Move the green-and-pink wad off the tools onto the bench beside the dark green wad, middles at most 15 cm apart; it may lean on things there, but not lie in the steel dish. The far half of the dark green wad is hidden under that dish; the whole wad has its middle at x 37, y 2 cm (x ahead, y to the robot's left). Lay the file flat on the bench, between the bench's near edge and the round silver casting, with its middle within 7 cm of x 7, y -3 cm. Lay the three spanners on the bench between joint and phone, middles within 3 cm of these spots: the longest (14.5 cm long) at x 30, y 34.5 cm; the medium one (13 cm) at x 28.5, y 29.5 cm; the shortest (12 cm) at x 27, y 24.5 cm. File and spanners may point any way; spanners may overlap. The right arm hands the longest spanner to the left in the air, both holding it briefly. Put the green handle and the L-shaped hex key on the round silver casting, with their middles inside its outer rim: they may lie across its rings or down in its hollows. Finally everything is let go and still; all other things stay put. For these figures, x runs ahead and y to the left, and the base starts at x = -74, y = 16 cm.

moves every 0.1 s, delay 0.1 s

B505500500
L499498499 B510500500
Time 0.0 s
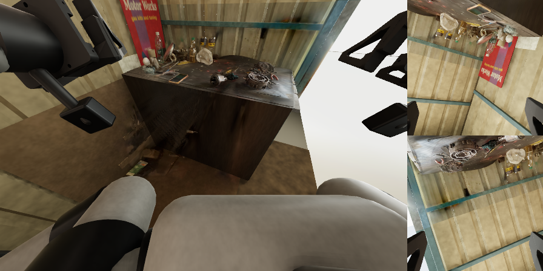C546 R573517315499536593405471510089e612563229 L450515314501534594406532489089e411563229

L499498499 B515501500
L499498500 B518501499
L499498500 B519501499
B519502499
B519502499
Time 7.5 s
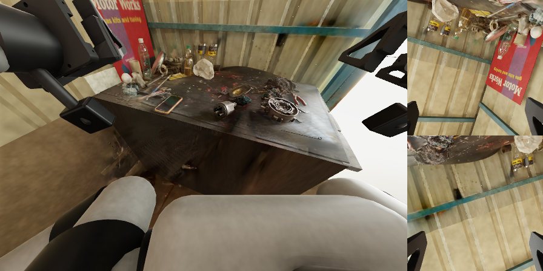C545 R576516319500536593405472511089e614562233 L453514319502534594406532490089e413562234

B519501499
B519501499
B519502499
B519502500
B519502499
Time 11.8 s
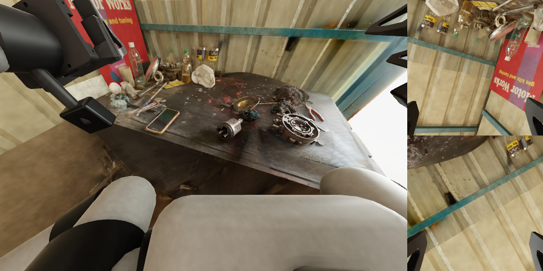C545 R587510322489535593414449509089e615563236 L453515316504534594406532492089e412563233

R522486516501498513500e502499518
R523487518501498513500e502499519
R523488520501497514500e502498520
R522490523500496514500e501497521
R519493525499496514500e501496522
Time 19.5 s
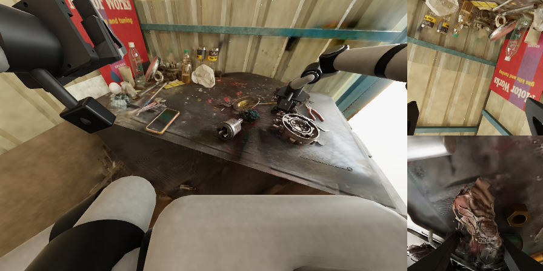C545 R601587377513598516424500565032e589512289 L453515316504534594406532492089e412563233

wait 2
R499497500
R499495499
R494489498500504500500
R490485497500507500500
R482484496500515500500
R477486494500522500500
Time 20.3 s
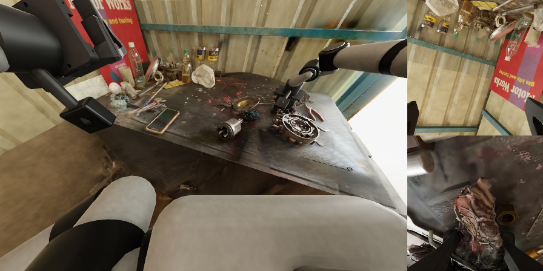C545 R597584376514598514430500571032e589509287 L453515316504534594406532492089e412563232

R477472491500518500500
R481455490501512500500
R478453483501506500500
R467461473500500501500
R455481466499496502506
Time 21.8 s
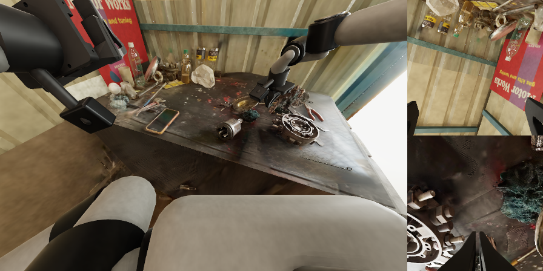C545 R566567356514599507444502583002e589492270 L453515316504534594406532492089e412563233

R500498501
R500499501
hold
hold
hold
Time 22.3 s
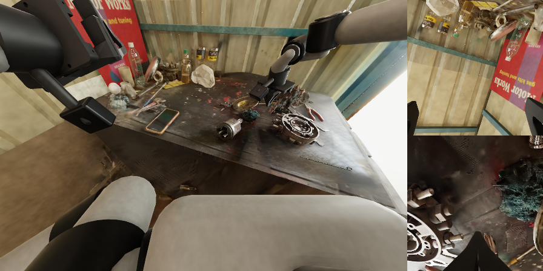C545 R566566356514599508444501583000e589492270 L453515316504534594406532492089e412563233

hold
R503499503500501500540
R507497505501502500540
R515492511501505499540
R522490515501507498540
R530486520501510497535
R533487521501511497519
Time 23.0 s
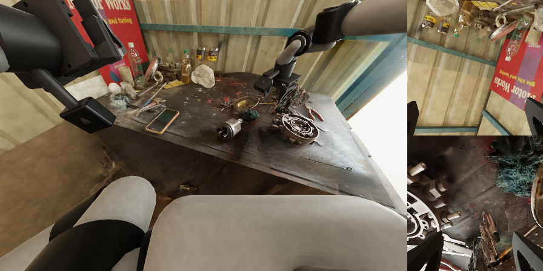C545 R573561362516598510451499587067e588492272 L453515316504534594406532492089e412563233

R535486524501512496506
R535486523501512496500
R529489520501510497500
R525491517500508497500
R518495511500505498500
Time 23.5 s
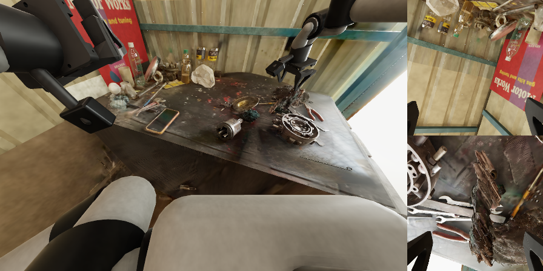C545 R590552373522597509470498595079e585494278 L453515316504534594406532492089e412563233

R511499506499503498500
R505501502
R502501501
R500502499
R501502499
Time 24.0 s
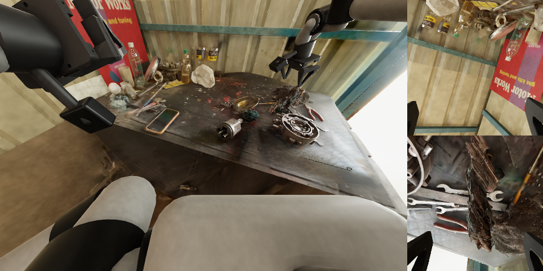C545 R593551376524597508475499597079e584496281 L453515316504534594406532492089e412563233

R501502499
R502502499
R501502499
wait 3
R500505500502499495495
R500509500503499490495
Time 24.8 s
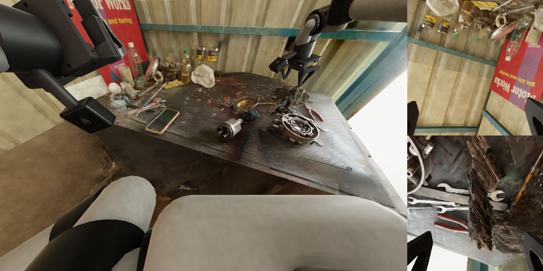C545 R594551376526596507474500597078e583496281 L453515316504534594406532492089e412563233

R498516502506498483494
R498519504509498477500
R497522506509497476500
R499523507509497478500
R507523507506498486500
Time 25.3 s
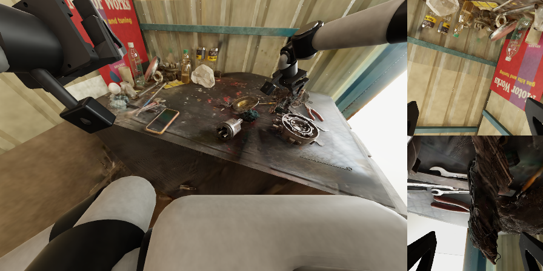C545 R597562376558580516472501596072e581495282 L453515316504534594406532492089e412563232

R511522507503498494500
R513517507
R517514505
R512508504
R508505503
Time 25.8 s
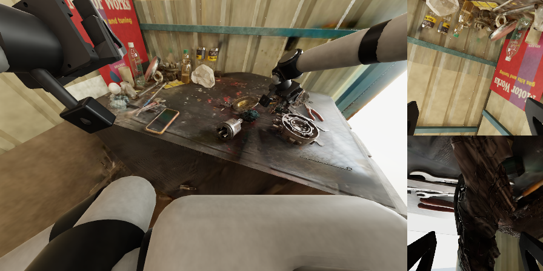C545 R600571379565574520469501595072e580499285 L453515316504534594406532492089e412563233

R504501503
R504499502
R502498502501501500495
R502498502501501500495
R503499501501501500492
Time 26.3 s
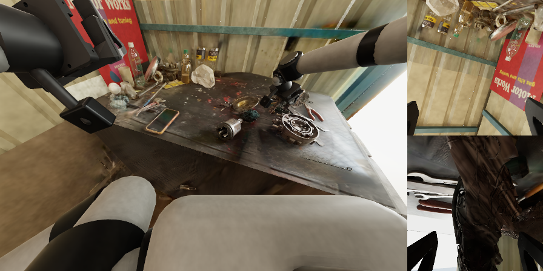C545 R602572379565573520470500595069e580500286 L453515316504534594406532492089e412563233

R502499501501500501492
R501500501501500501492
R500500501501500500492
R500500500500500500492
R500500500500500500492
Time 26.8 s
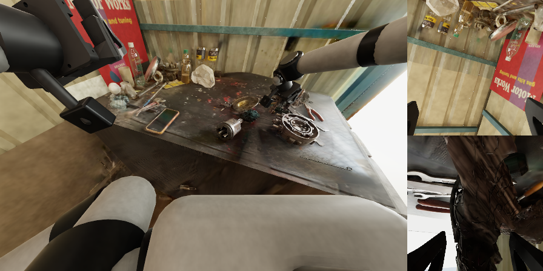C545 R602572379565573521470500595053e580500286 L453515316504534594406532492089e412563233

R500500500500500500492
R500500500500500500492
R500500500500500500492
R500500500500500500492
R500500500500500500492
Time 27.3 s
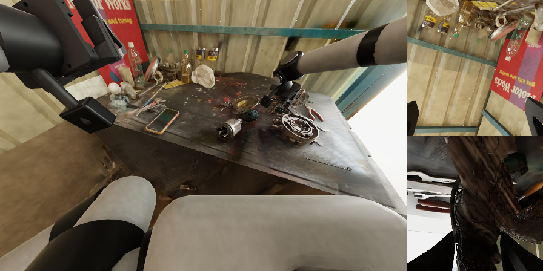C545 R602572379565573521470500595037e580500286 L453515316504534594406532492089e412563233

R500500500500500500492
R500500500500500500492
R500500500500500500492
R500500500500500500492
R500500500500500500492
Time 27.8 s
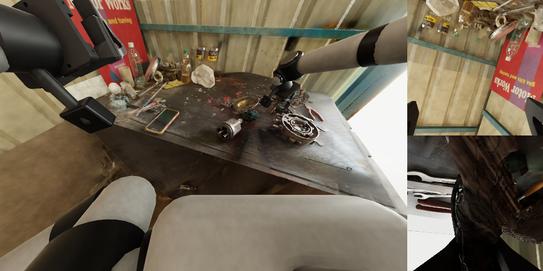C545 R602572379565573521470500595023e580500286 L453515316504534594406532492089e412563233

R500500500500500500495
R500500500500500500495
R500500500500500500506
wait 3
R499498500
R499495499
R496486497499499500500
R492478496498498501500
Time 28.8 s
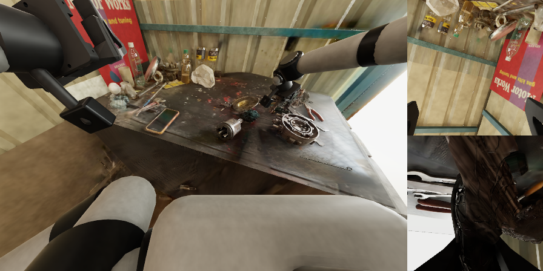C545 R602572379565573521470500595023e580499285 L453515316504534594406532492089e412563233

R484468491493497502500
R475465486488494502500
R465477479483491502500
R460493473479490503500
R456507470477489504500
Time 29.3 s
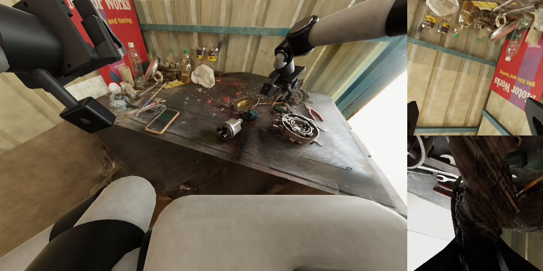C545 R591558373561579511461517591023e577493281 L453515316504534594406532492089e412563233

R456514469476488503500
R454515470476488503500
R455516470476488503500e479500509
R461521472477488503500e477502511
R468521477480489502500
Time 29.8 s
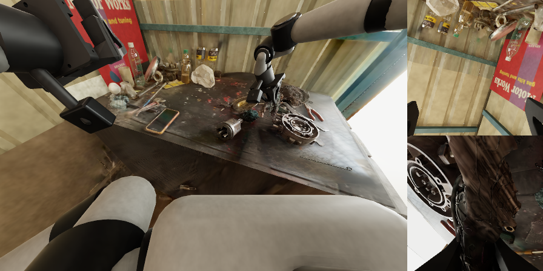C545 R569566357554583488442547566022e573493284 L453515316504534594406532492089e412563232

R479528483484492502500
R491535489486494502500
R499531493490497501500e486512512
R499520496496498500500e483504506
R495506502
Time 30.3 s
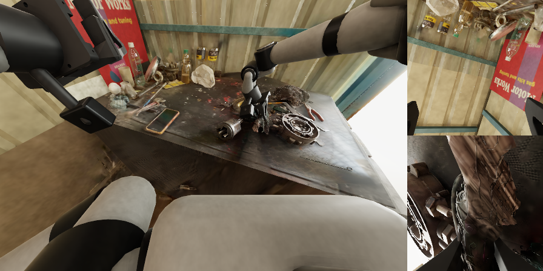C545 R564580350554580473435560547022e567499291 L453515316504534594406532492089e412563233

R493501503
R498502501
Re493499500
R499500501500500501534e493498500
R498499500500500500534
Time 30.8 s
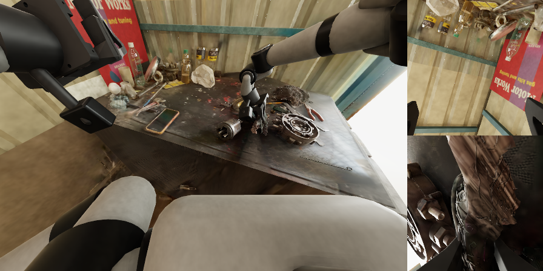C545 R563581350554580474435560547028e564498291 L453515316504534594406532492089e412563232

R498499501500500500521
R498500501
hold
hold
hold
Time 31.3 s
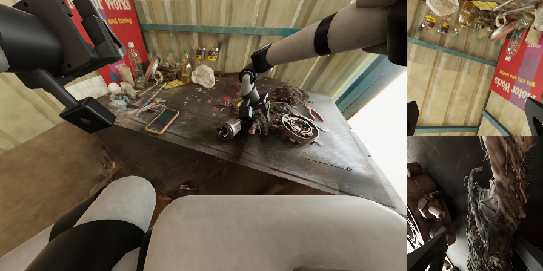C545 R562581351554580474435559547054e563498291 L453515316504534594406532492089e412563232

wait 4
R498499500
R496497501
R493495503
R491492505e485498500
R488489505e481497500
R486486507501500500500
R487478507505510500495
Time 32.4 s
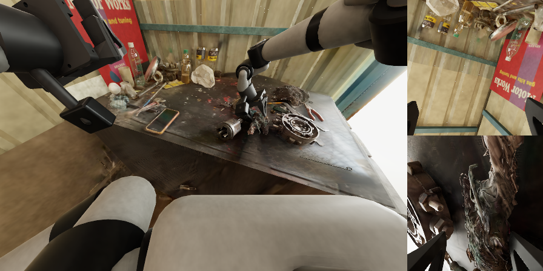C545 R558577353553580474435559547054e558498291 L453515316504534594406532492089e412563232

R492472506507520500495
R509478507511528500492
R524488505512532500492e503492492
R535495503512534500492e509494492
R536496505513535500500
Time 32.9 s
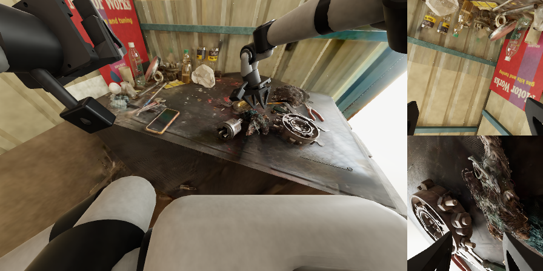C545 R560568357542585467459550576042e559494290 L454514315501534594406532489089e415563230

R533497504512534501500
R535497503512534500500
R535497504513534500500
R536496504513534500500
R536496504512535500500
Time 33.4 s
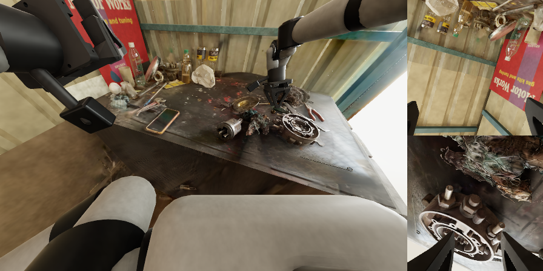C545 R576567359520592468513530594040e565493288 L454514315501534594406532489089e415563230

R537497504512535500500
R537498504512534500500e520504498
R536500503512534500500e520506499
R537500502512535500500
R537500502511535501500
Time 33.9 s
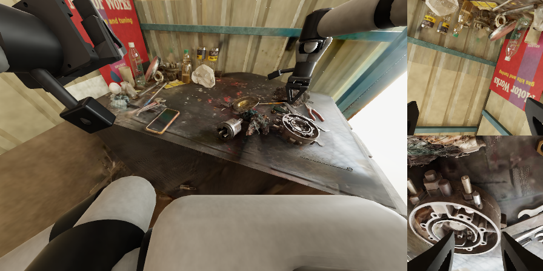C545 R593564362504598483566510574040e572494287 L454514315501534594406532489089e415563230

R536499503511534501500
R536499503511534500500
R536503503511534500500
R536507502511535501500
R529527502508527501500
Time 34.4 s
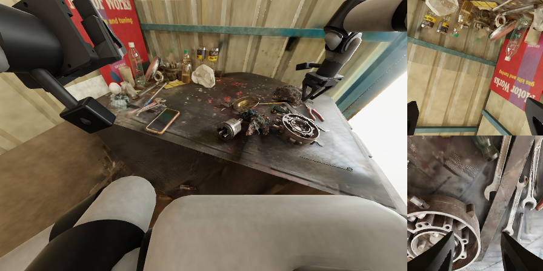C545 R609563365498600505597500524040e577499289 L454514315501534594406532489089e415563230

R522544502505518500500
R511548500500509500500
R504540499498503500500
R501527502
R501518502
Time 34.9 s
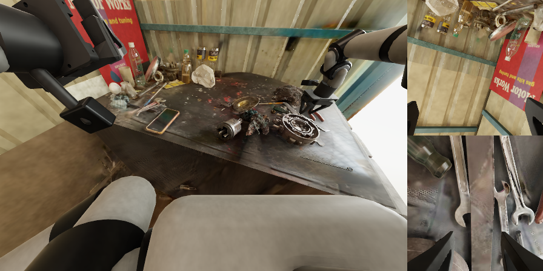C545 R616582366500599511600500501040e582507293 L454514315501534594406532489089e415563230

R502512501
R500509501
R501506500
R501503500
hold
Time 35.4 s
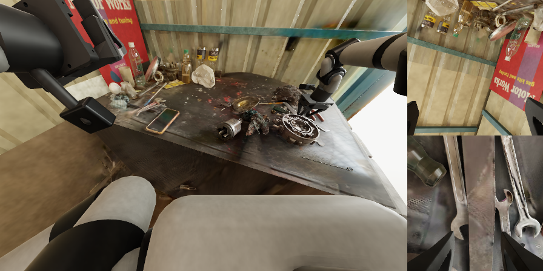C545 R617585367500599511600500501040e583510294 L454514315501534594406532489089e415563230

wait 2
R501503501500498500500
R503507501
R503511501500498500500
R502514500
R500510500
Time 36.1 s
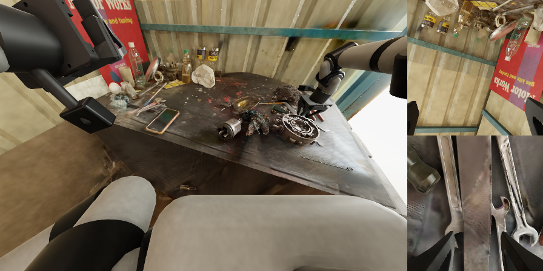C545 R618588368500599512600499503040e583511295 L454514315501534594406532489089e415563230

R500507499
R499503500
hold
R500501500500500500460
R500501500500500500460
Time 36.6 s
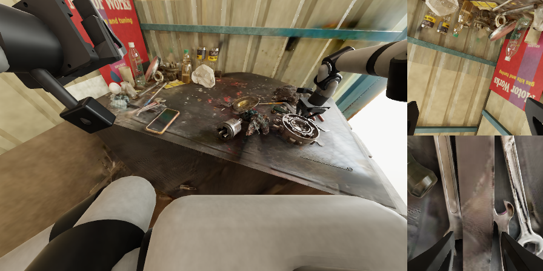C545 R618590368500599512600500503035e584512295 L454514315501534594406532489089e415563230

R500501500500500500471
R500501500500500500471
R500501500500500500471
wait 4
R500499500
R500497500
R505494490500496500490
R510491481500492500490
R514479473499490501490
R518464473500490500490
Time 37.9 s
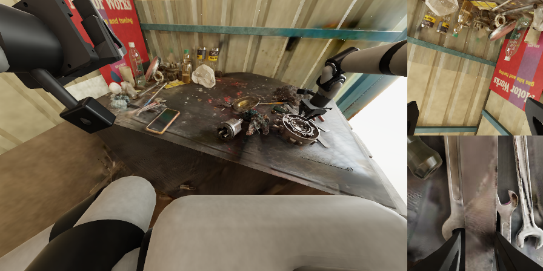C545 R619590364499599511599500512029e587508290 L454514315501534594406532489089e415563230

R513441483502492500490
R506431490502493500490
R484448479502486499490
R464468466501480500490
R453487458500477501490
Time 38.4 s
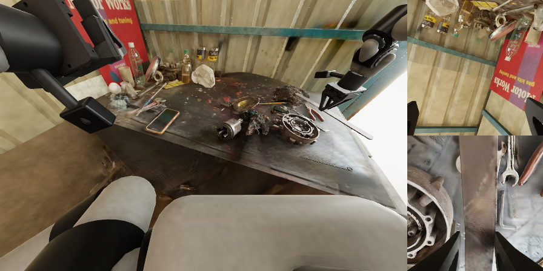C545 R618567353496599511594500534029e590493273 L454514315501534594406532489089e415563230

R457492458501477500490
R455493458502477500490
R455493459502477500490e511495448
R455493459502476499490e512501451
R455495458501477500490
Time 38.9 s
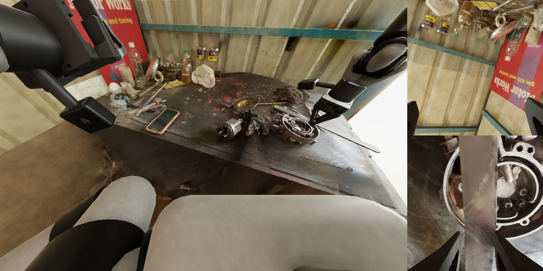C545 R594566331492599507571501570029e595486248 L454514315501534594406532489089e415563230

R454498458501477501490
R454500459501477500490
R465516468501482500490
R475532477501487500490e514513496
R491546488500494499490e516514514
